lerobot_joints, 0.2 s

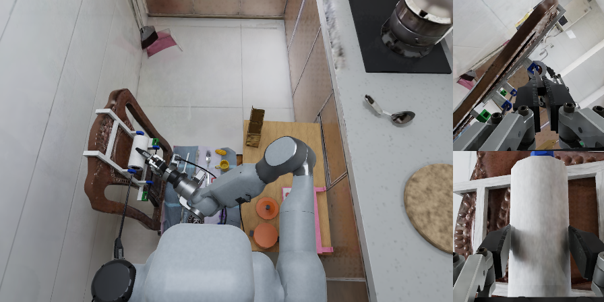R joints 30 88 -103 105 -151 32 -61, 422 293 479, 51 86 9, -1 11 -99, 52. L joints 162 -83 -35 -130 -95 -37 65, 120 305 478, 97 19 13, 0 -57 82, 6. Camera 28 -34 1420, 41 2 -91, 5 -100 1
{"right_j1.pos": 29.8, "right_j2.pos": 88.5, "right_j3.pos": -102.9, "right_j4.pos": 104.8, "right_j5.pos": -151.3, "right_j6.pos": 32.2, "right_j7.pos": -61.0, "right_grip.pos": 52, "left_j1.pos": 162.1, "left_j2.pos": -83.1, "left_j3.pos": -35.3, "left_j4.pos": -130.4, "left_j5.pos": -94.8, "left_j6.pos": -37.5, "left_j7.pos": 64.8, "left_grip.pos": 6}

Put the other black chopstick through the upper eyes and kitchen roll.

{"right_j1.pos": 29.4, "right_j2.pos": 89.4, "right_j3.pos": -102.4, "right_j4.pos": 103.9, "right_j5.pos": -150.9, "right_j6.pos": 32.4, "right_j7.pos": -60.6, "right_grip.pos": 11, "left_j1.pos": 162.1, "left_j2.pos": -83.1, "left_j3.pos": -35.2, "left_j4.pos": -130.3, "left_j5.pos": -94.9, "left_j6.pos": -37.5, "left_j7.pos": 64.8, "left_grip.pos": 0}
